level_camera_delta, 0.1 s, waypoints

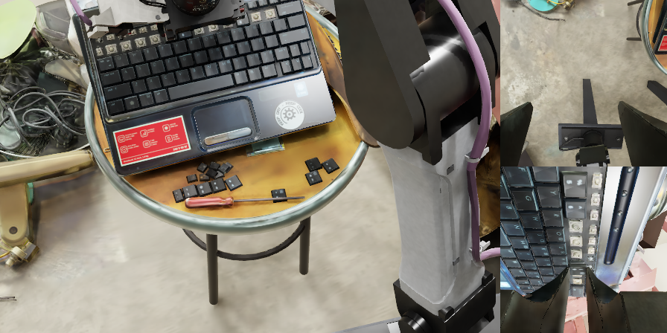R -31 593 559, -8 92 38, -26 -38 89, 15. L -359 396 323, -12 88 46, 97 0 26, 87. Camera 713, 0 87 50, 100 0 0

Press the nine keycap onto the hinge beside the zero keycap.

R501525500495500497493 L500500500500500500500
